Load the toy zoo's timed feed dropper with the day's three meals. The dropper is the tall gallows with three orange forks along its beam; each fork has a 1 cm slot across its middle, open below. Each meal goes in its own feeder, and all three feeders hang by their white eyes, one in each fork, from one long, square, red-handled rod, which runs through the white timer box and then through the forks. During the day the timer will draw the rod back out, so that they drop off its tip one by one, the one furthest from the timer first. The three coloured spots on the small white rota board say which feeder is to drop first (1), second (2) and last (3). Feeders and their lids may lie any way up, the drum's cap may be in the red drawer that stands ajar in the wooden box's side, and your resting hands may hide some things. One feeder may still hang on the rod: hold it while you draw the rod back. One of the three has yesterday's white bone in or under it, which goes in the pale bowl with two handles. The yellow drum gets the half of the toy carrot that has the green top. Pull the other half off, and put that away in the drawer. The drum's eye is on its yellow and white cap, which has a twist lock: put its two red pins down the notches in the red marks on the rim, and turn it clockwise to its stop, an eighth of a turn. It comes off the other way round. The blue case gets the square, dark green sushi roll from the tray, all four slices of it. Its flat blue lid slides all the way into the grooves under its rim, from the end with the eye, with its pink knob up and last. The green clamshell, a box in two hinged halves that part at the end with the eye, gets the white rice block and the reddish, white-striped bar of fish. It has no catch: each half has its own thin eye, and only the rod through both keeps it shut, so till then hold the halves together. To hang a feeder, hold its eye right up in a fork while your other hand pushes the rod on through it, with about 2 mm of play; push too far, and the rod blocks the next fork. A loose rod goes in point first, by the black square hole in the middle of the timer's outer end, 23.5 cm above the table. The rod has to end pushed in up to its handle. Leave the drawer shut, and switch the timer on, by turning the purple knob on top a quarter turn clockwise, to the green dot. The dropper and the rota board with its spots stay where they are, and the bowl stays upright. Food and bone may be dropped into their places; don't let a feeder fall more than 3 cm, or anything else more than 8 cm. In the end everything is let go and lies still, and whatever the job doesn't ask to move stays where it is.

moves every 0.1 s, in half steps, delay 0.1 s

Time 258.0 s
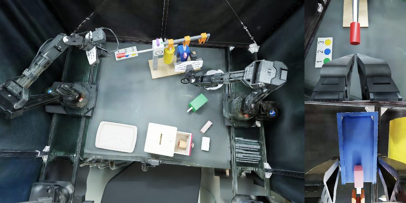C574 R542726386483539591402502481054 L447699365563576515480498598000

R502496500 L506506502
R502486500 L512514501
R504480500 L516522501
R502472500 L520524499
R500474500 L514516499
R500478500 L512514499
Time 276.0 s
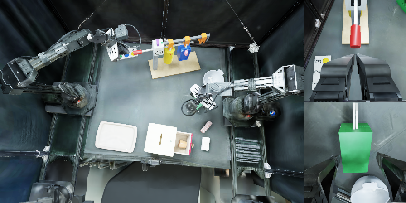C574 R565750319498600502434497575064 L470700370563576515480498598000

R505536492494506498500
R505528492494506498500
R505526492496506498500
R505528492496506498500
R505530492496506498500
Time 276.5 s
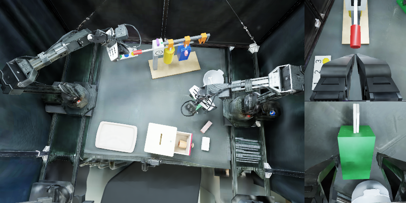C574 R565754319498600502433497575064 L470700370563576515480498598000

R505530492494506498500
R505524492494506498500
R505518492494506498500
R505514492496506498500
R507514492496506498500
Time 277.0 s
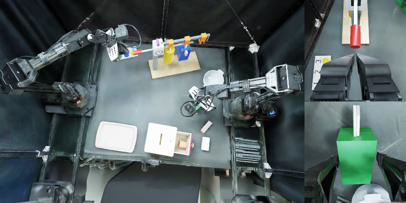C574 R565756319498600502434497575064 L470700370563576515480498598000

R508514494496504498500
R505514492496506498500
R505514492496506498500
R505514492494506498500
R505514492494506498500
R505514492496506498500
R506514494496506498500
R506514494496504498500
R507514492496506498500
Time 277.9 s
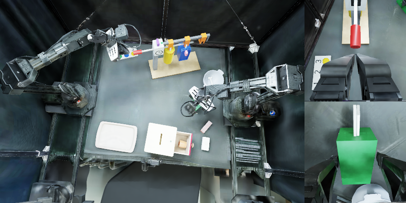C574 R565756319498600502434497575064 L470700370563576515480498598000

R507514492494506498500
R505512492494506498500
R505512492496506498500
R506512494496506498500
R504512494496506498500
R505512492496506498500
R505512492496506498500
R503512492494506498500
R505512492494506498500
R505512492496506498500
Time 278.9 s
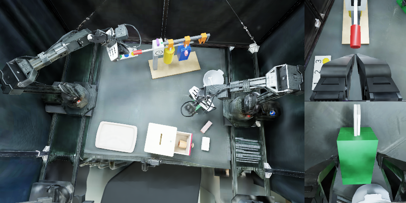C574 R565756319498600502434497575064 L470700370563576515480498598000

R506512494496504498500
R504512494496504498500
R505516492496506498500
R507522490494506498500
R505522490494504498500
R505518490496506498500
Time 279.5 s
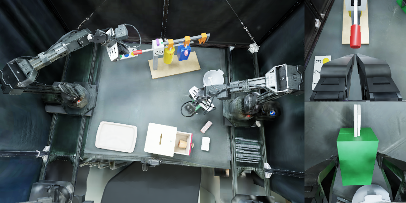C574 R565757319498600502434497575064 L470700370563576515480498598000

R507514492496506498500
R507514492496506498500
R507514490496504498500
R505512492496506498500
R505512490496506498500
R505512490494506498500
R505512490494504498500
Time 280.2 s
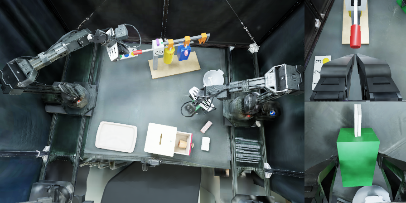C574 R566757319498600502434497575064 L470700370563576515480498598000

R505512490496504498500
R505512492496504498500
R505512492496504498500
R505512490496506498500
R505512490496506498460
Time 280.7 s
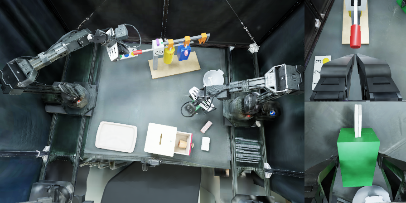C574 R566757319498600502434497575064 L470700370563576515480498598000

R505512490496504498460
R505512490494504498460
R505512490494506498460
R505512490494506498460
R505512490494506498490
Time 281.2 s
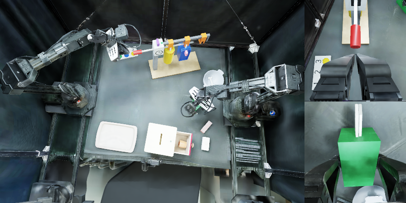C574 R566757319498600502434497575054 L470700370563576515480498598000

R505512492496506498490
R505512492496506498490
R505512490494506498490
R505512490494506498490
R505512492496506498490
R505512492496506498490
R505512492496504498490
R505512490494506498490
R505512490494506498490
R505512492496506498490
R505512492496506498490
R505512492496504498490
R505494490494506498490
R505476490494506498490
R486460497496506504490
R466456500499508508490
R446464505499510510490
R438476508499514510490
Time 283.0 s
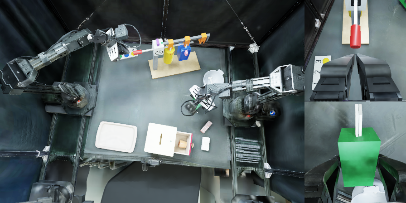C574 R564751319498600502435497576054 L470700370563576515480498598000

R439488510499514508490
R444496510498514504490
R450500509498516500490
R454504509498516498490
R456506509496516496490
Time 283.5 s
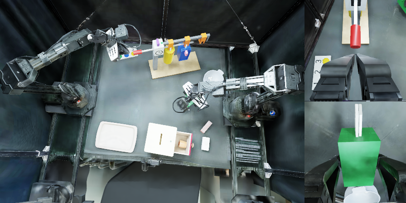C574 R553747322496600505439493579054 L470700370563576515480498598000

R458506509496516496490
R458502509496516496490
R458500509496516496490
R454500509494516498490
R450498509494516500490
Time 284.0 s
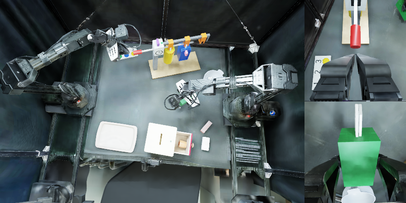C574 R545746324500600506445495583054 L470700370563576515480498598000

R450502507494516504490
R454506507494514506490
R460508505492514506490
R472508502494512506490
R484514499494510504490
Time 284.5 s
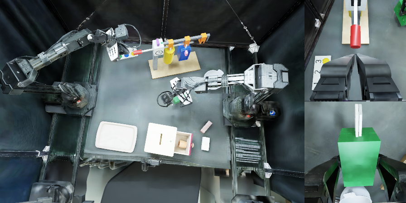C574 R538746327500600505450496587054 L470700370563576515480498598000

R488520497494506504490
R490522497494506504490
R492524497494506502490
R496526496494506502490
R498526496494506502490
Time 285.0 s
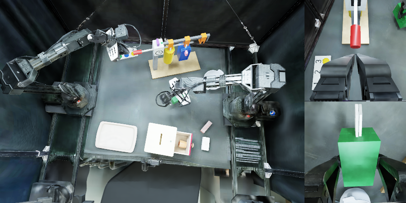C574 R536748327499600505451495587054 L470700370563576515480498598000

R498522496494506502490
R500518498494506500490
R500514498496506500490
R500512496496506500490
R500510496494506502490
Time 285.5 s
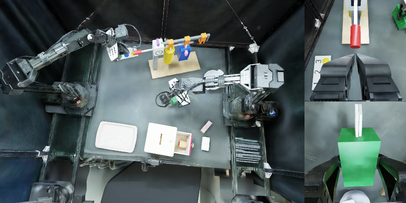C574 R536750327498600505451495587054 L470700370563576515480498598000

R500510496494506502490
R500510496494506500490
R500510496494506500490
R500510496496506502490
R498510496496506502490
R498510496494506502490
R498510496494506502490
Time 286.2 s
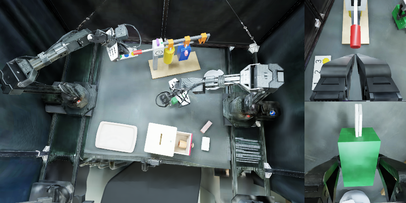C574 R536750327499600505451495587054 L470700370563576515480498598000

R498510496494506502490
R498510496494506502490
R500510496494506500490
R500510496496506500490
R500510496494506500490
R498510496494506502490
R498510496494506502490
R498510496496506502490
R498510496496506502490
R498510496494506502490
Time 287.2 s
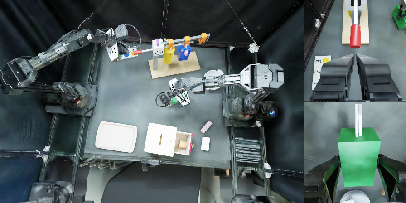C574 R536750327499600505451495587054 L470700370563576515480498598000

R498510496494506502490
R500510496494506500490
R500510496494506500490
R498510496494506502490
R498510496494506502490
R498510496496506502490
R498510496496506502490
R498510496494506502490
R500510496494506500490
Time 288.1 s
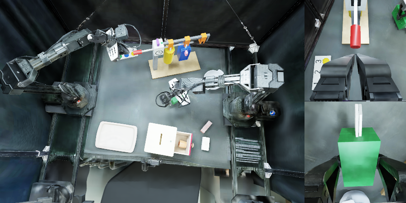C574 R536750327498600505451495587054 L470700370563576515480498598000

R500510496494506500490
R500510496494506500490
R498510496494506502490
R498510496494506502490
R498518496496506502490
R498528496496506502490
R500534496494506500490
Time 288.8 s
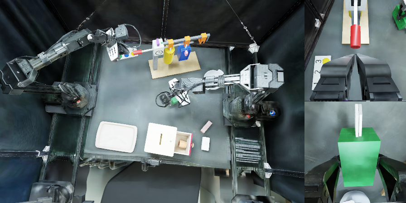C574 R536750327498600505451495587054 L470700370563576515480498598000

R502534496494506500490
R500530496494506500490
R500528496494506502490
R502528496494506502490
R502528496496508500490
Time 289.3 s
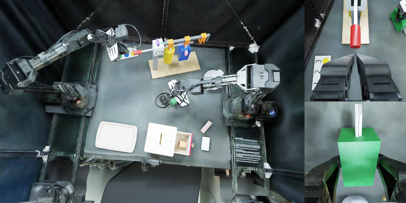C574 R536755327498600505451495587054 L470700370563576515480498598000

R502522498496508500490
R502518496494506500490
R500512496494506502490
R502512496494506500490
R502512498496506500490
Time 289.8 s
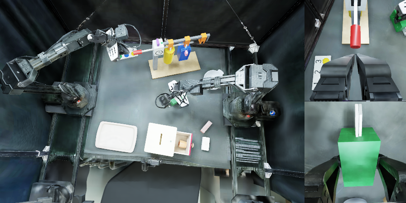C574 R536756327498600505451495587054 L470700370563576515480498598000

R502512498496506500490
R502512496496506500490
R502512496494506500490
R502510496494506502490
R502510496494506502490
R500510496496506502490
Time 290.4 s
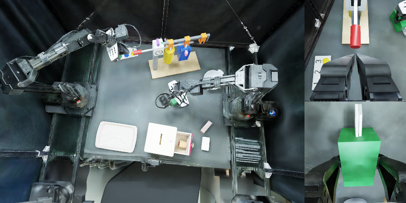C574 R536757327498600505451495587054 L470700370563576515480498598000

R502508498496506500490
R500508496496506500490
R500508496494506502490
R498510496494506502490
R498508496494506502490
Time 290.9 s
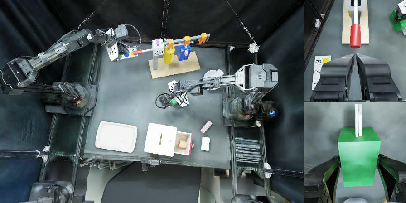C574 R536757327499600505451495587054 L470700370563576515480498598000

R500508496496506502490
R500508498496506502490
R500508498496506502514
R500508496494506502511
R500508496494506502510
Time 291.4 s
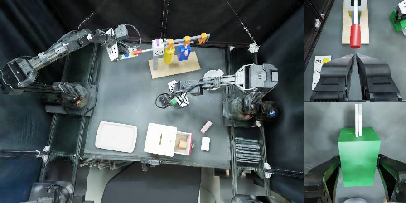C574 R536757327499600505451495587059 L470700370563576515480498598000

R500508496494506502500
R500508498496506502500
R500508498496506502500
R500508498496506502500
R500506494499506488500
R497502492504506476500
R493498490508506469500
